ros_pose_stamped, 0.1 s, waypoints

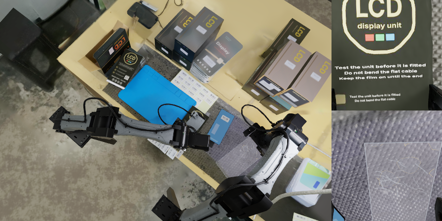R 445 -368 82, -2 -1 -100, -26 -97 1, 98. L 322 -116 32, 41 3 -91, 5 -100 -1, 85. Camera 153 -111 924, 19 14 -97, 63 -78 1
right_pose: {position: {x: 0.4446, y: -0.3684, z: 0.0824}, orientation: {x: 0.991, y: -0.130, z: -0.009, w: 0.004}}
right_gripper: {position: 0.0976}
left_pose: {position: {x: 0.3217, y: -0.1155, z: 0.0324}, orientation: {x: -0.977, y: -0.021, z: -0.212, w: 0.010}}
left_gripper: {position: 0.0846}

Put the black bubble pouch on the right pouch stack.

right_pose: {position: {x: 0.4446, y: -0.3684, z: 0.0824}, orientation: {x: 0.991, y: -0.132, z: -0.010, w: 0.004}}
right_gripper: {position: 0.0856}
left_pose: {position: {x: 0.3211, y: -0.1164, z: 0.0395}, orientation: {x: -0.978, y: -0.018, z: -0.207, w: 0.009}}
left_gripper: {position: 0.0982}
